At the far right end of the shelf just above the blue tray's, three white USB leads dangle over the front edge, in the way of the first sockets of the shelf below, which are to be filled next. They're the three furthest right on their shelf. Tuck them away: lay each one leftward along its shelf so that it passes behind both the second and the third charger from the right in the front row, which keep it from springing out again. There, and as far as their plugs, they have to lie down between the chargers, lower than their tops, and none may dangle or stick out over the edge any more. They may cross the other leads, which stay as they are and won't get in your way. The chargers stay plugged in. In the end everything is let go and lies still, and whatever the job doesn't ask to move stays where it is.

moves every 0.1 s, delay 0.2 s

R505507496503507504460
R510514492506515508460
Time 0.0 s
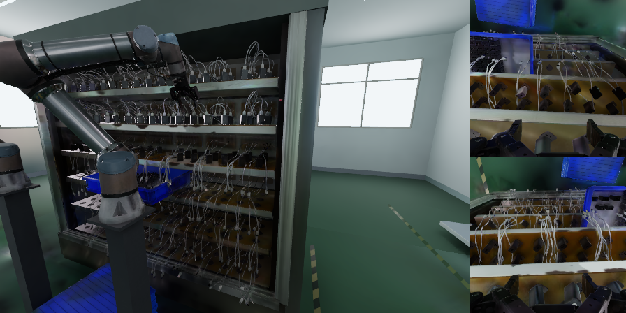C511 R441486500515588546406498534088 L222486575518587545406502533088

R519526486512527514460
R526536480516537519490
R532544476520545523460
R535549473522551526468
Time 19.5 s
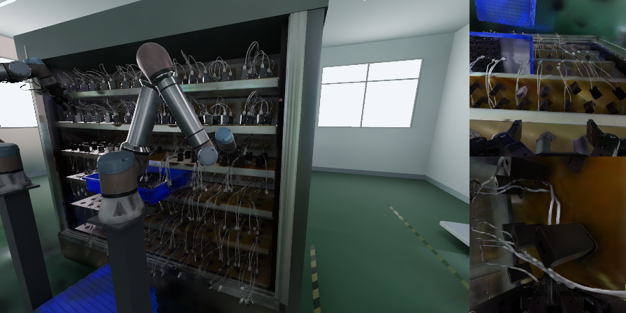C511 R498559525512553584477584450013 L222486575518587545406502533088

R496495471
R495491460
R494487451500500499500
R497484442500499492500
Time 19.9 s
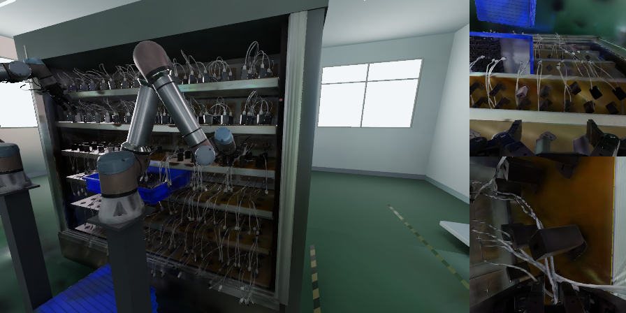C511 R497558520512553584477584450018 L222486575518587545406502533088

R499483435499499486500
R508488429498497474500
R517493426496496463500
R528503430493492453500
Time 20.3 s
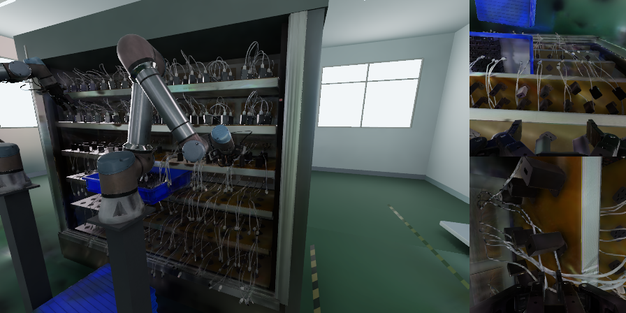C511 R497555508514553584481585450018 L222486575518587545406502533088

R538511436490489446500
R547519445486485442500
R554527453483483440500
R558531458481481439500
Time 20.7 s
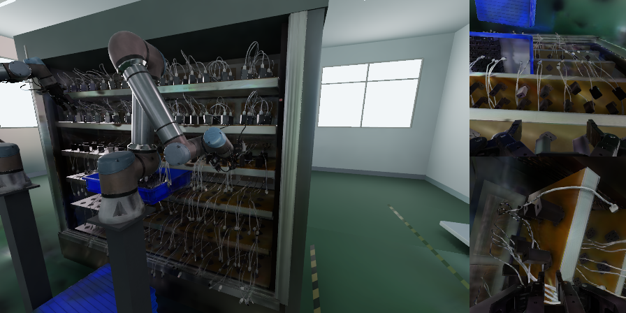C511 R504556489529548583520581445018 L222486575518587545406502533088

R561534462479480438500
R562535464479480439500
R561535465479480439500
R555532469481482446500
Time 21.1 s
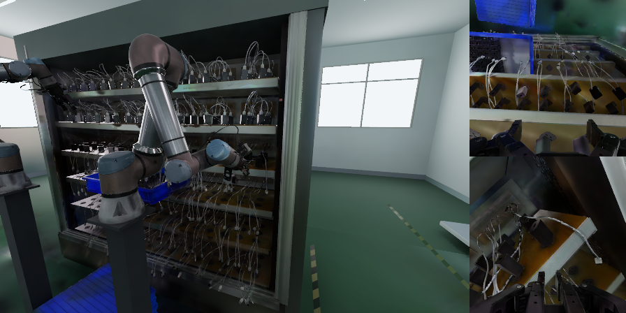C511 R518563480540543581564551442018 L222486575518587545406502533088

R548528473483484452500
R534520481488489466500
R522513487492493478500
R512508493496497488500
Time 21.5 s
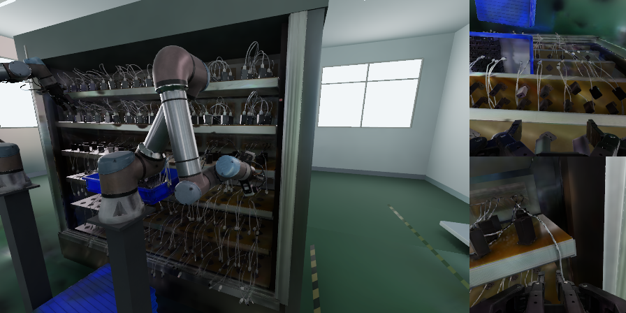C511 R530570473545537581584513448018 L222486575518587545406502533088

R506504496498499494500
R503502498
R502501498
hold
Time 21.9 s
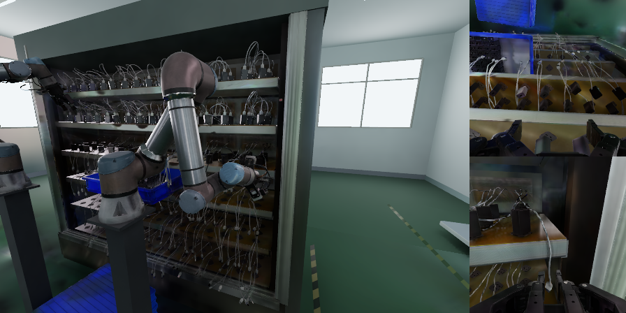C511 R534572471547534582587498451018 L222486575518587545406502533088

hold
hold
hold
hold
